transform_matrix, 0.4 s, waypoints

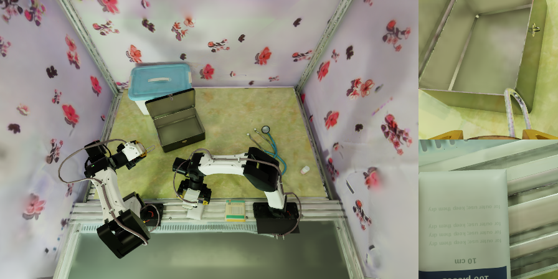R 40 67 51, -46 16 -88, 21 97 7, 89. L 232 285 185, 69 -56 -46, -72 -54 -43, 29. Camera -165 -3 950, 50 -1 -87, -1 -100 0
right matrix: -0.864 0.214 -0.456 0.040 0.156 0.974 0.162 0.067 0.479 0.069 -0.875 0.051; gripper: 0.089
left matrix: 0.014 -0.724 0.689 0.232 -0.628 -0.543 -0.557 0.285 0.778 -0.425 -0.463 0.185; gripper: 0.029

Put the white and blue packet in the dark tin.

right matrix: -0.841 0.246 -0.482 0.031 0.217 0.969 0.117 0.053 0.496 -0.006 -0.869 0.041; gripper: 0.090
left matrix: 0.006 -0.723 0.691 0.233 -0.639 -0.534 -0.554 0.285 0.769 -0.438 -0.465 0.186; gripper: 0.020
